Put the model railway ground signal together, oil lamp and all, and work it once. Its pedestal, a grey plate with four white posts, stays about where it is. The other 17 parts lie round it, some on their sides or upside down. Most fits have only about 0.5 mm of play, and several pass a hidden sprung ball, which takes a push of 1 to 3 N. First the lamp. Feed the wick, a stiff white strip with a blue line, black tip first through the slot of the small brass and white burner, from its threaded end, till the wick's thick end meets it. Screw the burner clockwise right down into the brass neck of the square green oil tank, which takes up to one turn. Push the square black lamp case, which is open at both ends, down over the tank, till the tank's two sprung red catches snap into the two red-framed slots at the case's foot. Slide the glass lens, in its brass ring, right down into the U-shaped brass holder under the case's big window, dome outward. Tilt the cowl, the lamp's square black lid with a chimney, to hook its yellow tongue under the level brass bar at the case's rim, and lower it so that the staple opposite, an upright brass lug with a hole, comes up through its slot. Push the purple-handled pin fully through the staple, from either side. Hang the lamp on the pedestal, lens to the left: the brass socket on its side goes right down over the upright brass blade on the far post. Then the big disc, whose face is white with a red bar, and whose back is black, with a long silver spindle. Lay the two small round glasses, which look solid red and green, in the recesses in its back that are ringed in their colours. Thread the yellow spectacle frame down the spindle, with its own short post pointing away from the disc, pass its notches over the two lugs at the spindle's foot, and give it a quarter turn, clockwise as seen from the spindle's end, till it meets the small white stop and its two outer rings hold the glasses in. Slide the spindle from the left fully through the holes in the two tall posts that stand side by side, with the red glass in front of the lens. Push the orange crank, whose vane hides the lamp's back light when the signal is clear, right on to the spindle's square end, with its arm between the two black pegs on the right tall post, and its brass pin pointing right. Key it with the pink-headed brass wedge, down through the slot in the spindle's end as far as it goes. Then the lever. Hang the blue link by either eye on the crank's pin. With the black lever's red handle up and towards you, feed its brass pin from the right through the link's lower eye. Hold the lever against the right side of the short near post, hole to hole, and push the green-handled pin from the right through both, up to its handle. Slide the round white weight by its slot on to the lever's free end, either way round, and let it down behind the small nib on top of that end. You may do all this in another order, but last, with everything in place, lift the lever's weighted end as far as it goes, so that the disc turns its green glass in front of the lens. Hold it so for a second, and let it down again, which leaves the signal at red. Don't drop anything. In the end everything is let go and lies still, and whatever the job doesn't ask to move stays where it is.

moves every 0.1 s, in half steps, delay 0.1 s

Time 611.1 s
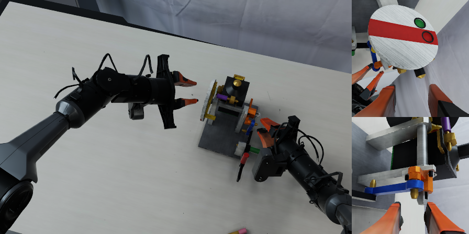C565 R559697338461538584516413546046 L509677342579554529489466594033

R536500487500498500515
R541500482
R553500489501502498500
R563502497501508494500
